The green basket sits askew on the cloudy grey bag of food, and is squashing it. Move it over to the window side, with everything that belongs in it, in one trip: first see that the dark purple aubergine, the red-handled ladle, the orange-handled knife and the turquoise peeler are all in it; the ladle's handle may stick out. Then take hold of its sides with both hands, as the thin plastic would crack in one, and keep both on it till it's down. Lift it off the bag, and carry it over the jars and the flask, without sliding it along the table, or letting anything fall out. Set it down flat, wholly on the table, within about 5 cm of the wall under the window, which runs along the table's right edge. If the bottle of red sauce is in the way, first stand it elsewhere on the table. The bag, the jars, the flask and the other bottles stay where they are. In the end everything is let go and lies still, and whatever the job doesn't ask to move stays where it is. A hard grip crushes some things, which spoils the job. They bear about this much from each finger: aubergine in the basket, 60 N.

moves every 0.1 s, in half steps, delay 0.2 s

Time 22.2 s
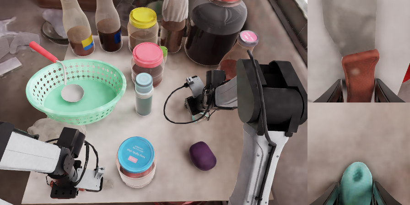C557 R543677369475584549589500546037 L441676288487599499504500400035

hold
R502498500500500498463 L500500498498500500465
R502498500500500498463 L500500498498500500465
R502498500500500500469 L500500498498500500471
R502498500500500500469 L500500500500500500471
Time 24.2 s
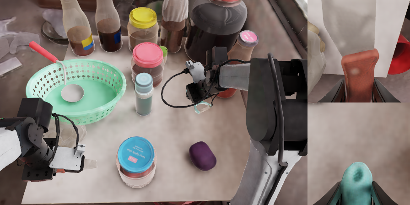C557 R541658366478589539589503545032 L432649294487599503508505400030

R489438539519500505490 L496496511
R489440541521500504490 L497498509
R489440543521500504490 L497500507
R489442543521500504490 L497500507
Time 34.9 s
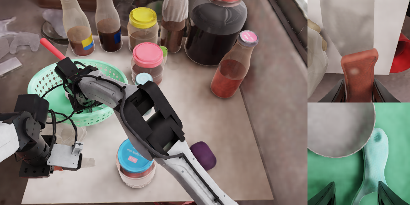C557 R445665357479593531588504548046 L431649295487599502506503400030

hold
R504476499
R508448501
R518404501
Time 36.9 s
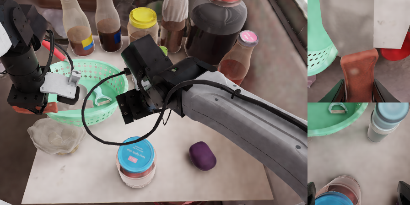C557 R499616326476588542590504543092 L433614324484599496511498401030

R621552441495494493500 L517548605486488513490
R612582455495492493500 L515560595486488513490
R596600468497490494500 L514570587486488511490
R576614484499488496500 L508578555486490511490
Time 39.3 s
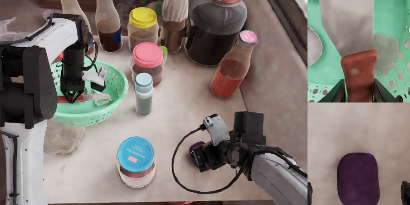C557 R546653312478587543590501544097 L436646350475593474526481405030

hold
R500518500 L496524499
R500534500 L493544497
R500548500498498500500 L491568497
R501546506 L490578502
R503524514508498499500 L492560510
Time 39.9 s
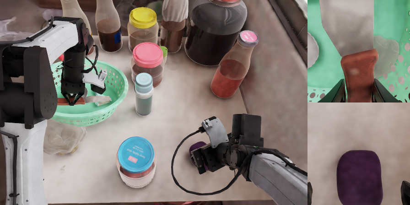C557 R546657311477588541590503544097 L436649349475593473526479406030

R501522518510498498500 L488562510
R502522520510498498500 L488564510
R501522514506498499500 L488562502
R500518512506498499500 L488560502
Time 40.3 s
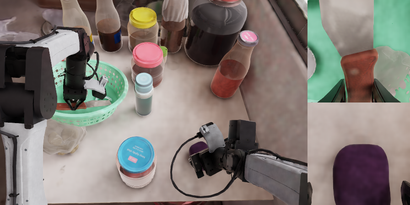C557 R546663310477589540590503544097 L436655349475594475527482405030

R501514516508498501500 L490560500
R500518512508498501500 L491556497494500499490
R499518508 L493548493492500499490
R500508510506498499500 L493540493492500499490
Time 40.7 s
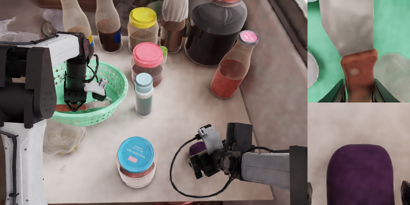C557 R546668311477588540589503545097 L435659350475594477527484405030

R501506514506500499500 L493536493494502499490
R500508512 L493536493494502499490
R499512508 L493536493492502499490
R499512504 L495530493494500499490
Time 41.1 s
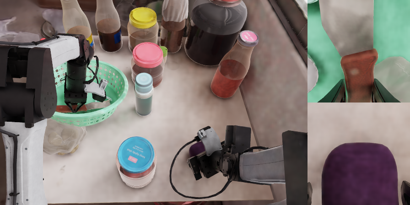C557 R546670311476588542589502545097 L435660350475594477527484405030

R499508506 L497520494
R499508506 L500506500
R499506504 L500504498
R500504502 L501504496
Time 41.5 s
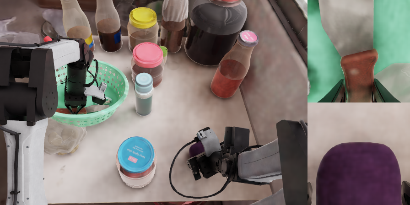C557 R546672311476588542589502545097 L434664349476594475527482405030

L501504496
L501502496
L501502496
hold
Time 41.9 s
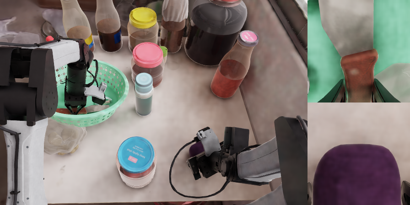C557 R546672312477587543589502545097 L434664349476594475526482405030

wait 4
R498500500500500500467 L502502498498500500516
R500500500500500500467 L500500498498500500516
R500500500500500500482 L500500498498500500514
hold
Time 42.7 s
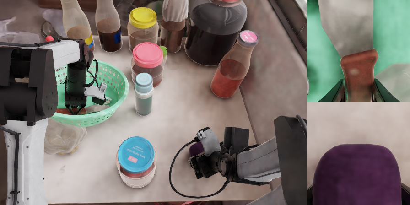C557 R546672312477587543589502545076 L434664349476594475526481405037

L500492502
L500492502
R500500498500500500507 L500492502
L500492502
L499466504509492492500
L499440506518484487500
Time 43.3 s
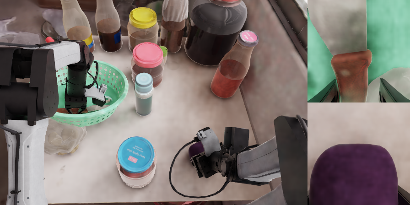C557 R546672312477587543589501545068 L434665348476593473526480406044

R484478503 L486414521527474479500
R469456508 L477392539536468473500
R448422516 L467394563541464470505
R438394530 L463404578543464470505
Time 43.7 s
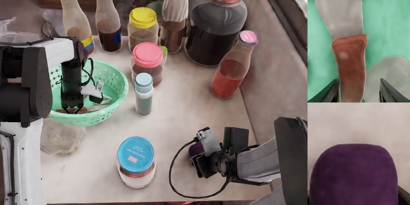C557 R545672311476588542589502546068 L432660348482595475532482407044

R433380535500516502500 L461418588543464470505
R434380526495526505500 L462426590543466468500
R438388517491536508500 L460436593543466468500
R444388514491540508500 L460452593541466466500
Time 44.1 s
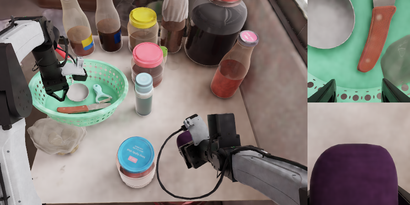C557 R532655316473585545587501550068 L423647358498600492548494412049

R443382521495542507500 L460472593536466465500
R442374527499542508500 L458480595534466463500
R437370536502542510500 L455486598536466465505
R436374540504542509500 L453486598538466465505
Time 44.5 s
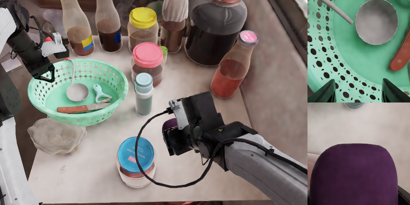C557 R519639318474587543591507540068 L414639371511599512563502422050

R432386549501540508500 L460504582537470467500
R426390554503540508500 L467518573537472469500
R421400567505540507500 L480524557532478476500
R416406574508540509500 L489520549531484482500
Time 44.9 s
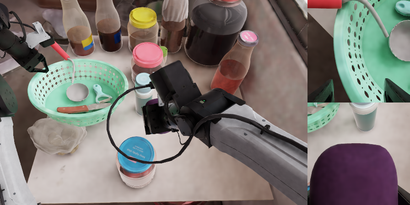C557 R505622323476586545595512528068 L406641381522594527576501435054

R414426585508538509500 L492492548531490492500
R413438593510538508500 L495466550532496498500
R415460601510536510500 L491442552533498502500
R414474607510536510500 L491436548531498503500
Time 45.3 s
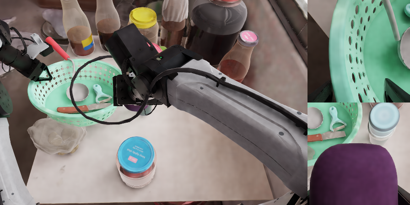C557 R487611336480586547598516512068 L405653381528591530581494442054

R418494608512536510500 L493438540527498501500
R418506608512534510500 L492440536525500502500
R425528603514534510500 L494446532521500502500
R431538600514534512500 L494464523514500501500
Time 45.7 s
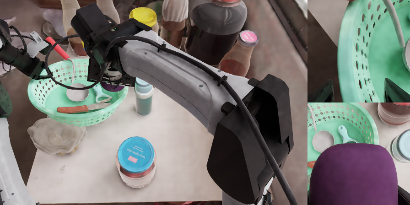C557 R473613350483586548598520500068 L405650383528590535581497442054

R440554594514534512500 L494486513508500501500
R441558592517532513500 L495498507
R448556585519530513500 L495500505
R453548580519530515500 L496502503
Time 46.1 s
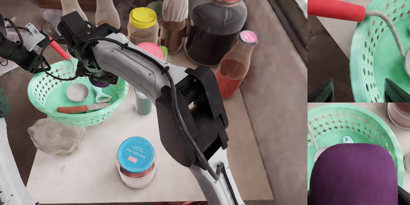C557 R462628362487586549597522486068 L404645387528587541581502442054

R462532570521526513500
R469518565521524513500 L502508498
R477498553522520510500 L503510495
R482486548522516510500 L501510496
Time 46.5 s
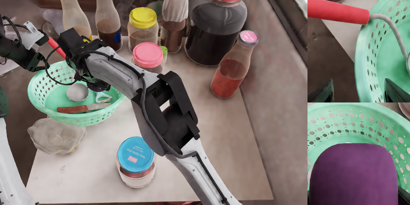C557 R456644370490587549594524476068 L403643387527586543582503442054

R487472539521514506500 L503512495
R488464537519510507500 L501510496
R492460534519510505500 L501510496
R495462527517508503500 L501510496
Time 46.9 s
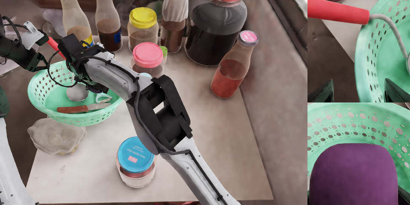C557 R454648373490585551592527472068 L403643387527586543582503442054

R497466527517508503500 L501510496
R498468525516508501500 L501510496
R500474520514506501500 L503510495
R497478517513504502500 L501510496
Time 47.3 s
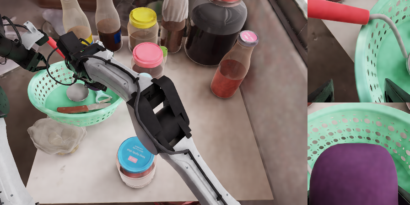C557 R454646375490584553591529471068 L403643387527586543582503442054

R496484511508502501500 L501510496
R497490505 L502510498
R496492501 L502508498
L502508498
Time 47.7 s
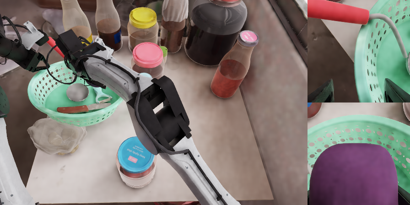C557 R454644377491581558591530471068 L403643387527586543582503442054

R499502496 L502508498
L502508500
L500508500
L500506500
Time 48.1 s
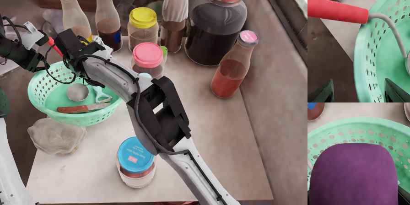C557 R453643377491581558591531471068 L404643387527586542582503442054

hold
hold
L500496500
hold
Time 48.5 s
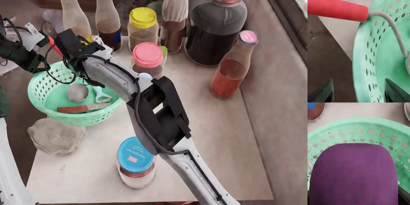C557 R453643377491581558591531471068 L404645387528587542582502442054

L500496500
L500496500
L500496502
L500494502
L498494502
R500522502 L498494502
R501544504 L498494502
R499566508 L498494502
R500580512 L498494502
R497580517 L498494502
R495576515 L498494502
R495562515 L498496500
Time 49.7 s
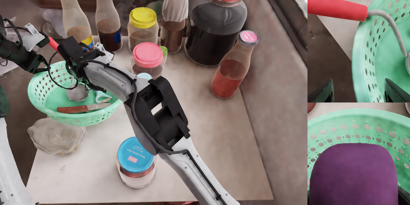C557 R454651377492581557591529471068 L404645387528587541582501442054

R497548515 L498496502
R497538515 L500496502
R499534514 L500496502
R501536514 L498496500
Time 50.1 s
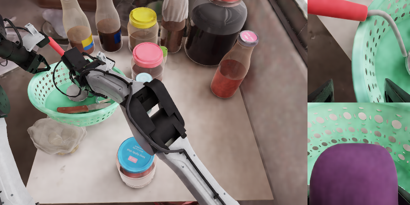C557 R453660377492582557591529471068 L404645387528587541582501442054

R502536512 L498496500
R504536511 L498496500
R504534511 L500496502
R504530511 L500496502
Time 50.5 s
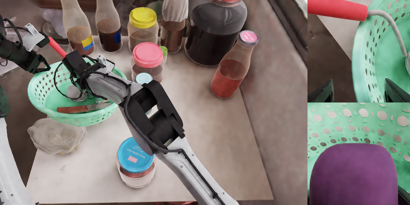C557 R452663378492581558591530471068 L404645387528587541582501442054

R504524511 L500496502
R506522509 L498496500
R508522509 L498496500
R507522507 L500496502
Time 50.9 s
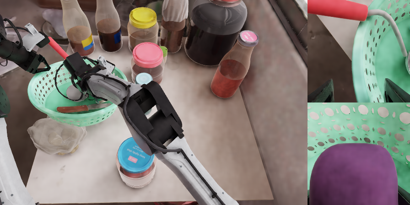C557 R452665378491581559591531471068 L404645387528587541582502442054

R507522507 L500496502
R507522507 L500496502
R507520505 L498496500
R506518501
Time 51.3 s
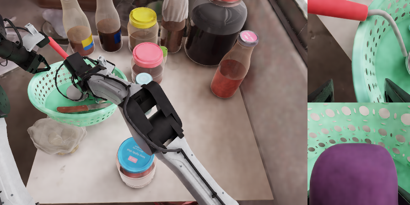C557 R452665379491580559591531471068 L404645387528587541582502442054

R506516497 L500496502
R505514495
R505514495
R505514495
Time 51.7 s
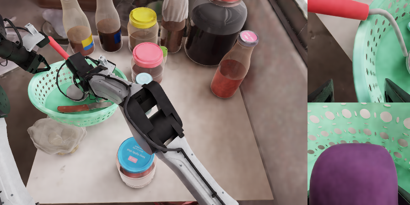C557 R452666380490580559590532472068 L404645387528587541582502442054

R505512495 L498496500
R505510495
R505510495
R505510495
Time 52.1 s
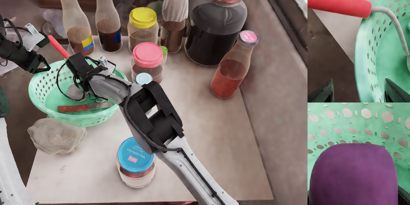C557 R452666380490580559591532472068 L404645387528587541582502442054

R505510495
R505510495
R503508495
R505510495
R503508495
R503508495
R503508495
R503508495
R503508495
R503508495
R503508495
R503506495
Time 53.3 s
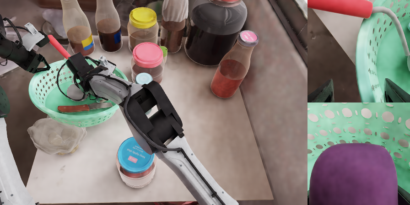C557 R452666380490580559590532472068 L404645387528587542582502442054

R503506495498500498518
R501506496498500500518
R500502498498500500511
R496482503
R489474506505500505500
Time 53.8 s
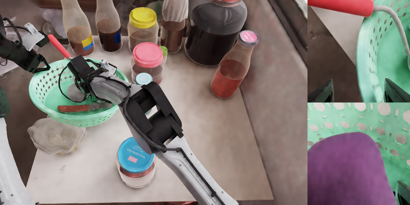C557 R454670379492582557591529471085 L404645387528587542582502442054

R483470507507500507500
R485472509507500507500
R485472509507500507500
R491454497507500507500
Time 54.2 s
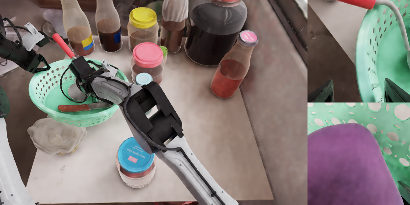C557 R455671378493583556592527470085 L404645387528587542582502442054

R493436483507500507500
R496414466505500505500
R494392458507500507500
R492376457504510511500
R492370455499518516500
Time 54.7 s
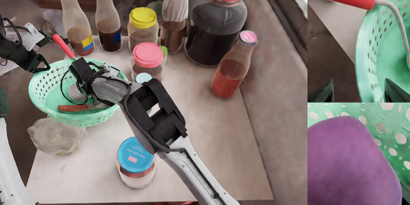C557 R457668374494584554592526470085 L404645387528587542582502442054

R496370454493530519491
R506382444485536519491
R512390433479540518489
R513390426477542520494
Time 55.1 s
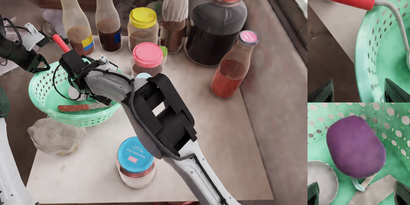C557 R456654367493585552588530462080 L404645387528587542582502442054

R521400415475542521491
R528410406475544521494
R535432400475542521491
R540456397475542519494
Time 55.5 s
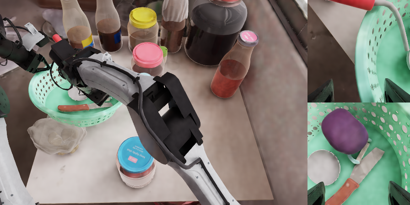C557 R458642356495590543576531443068 L404645387528587542582502442054

R536478408477538518493
R529486424481534518500
R517486446486526515500
R507480462492520514500
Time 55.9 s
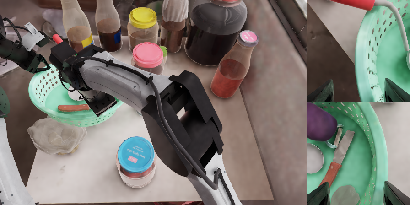C557 R464638342496595532561527425058 L404645387528587542582502442054

R498474480498512513500
R497472486502508510500
R493470495503504508500
R493470497505502507500
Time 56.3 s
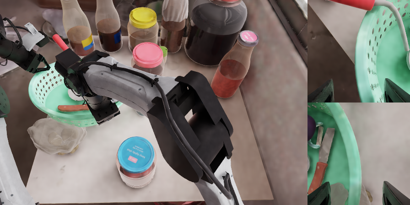C557 R467640336496597526552524418057 L404645387528587542582502442054

R493470497505500505500
R493470497505500505500
R495472497505500505500
R498482498
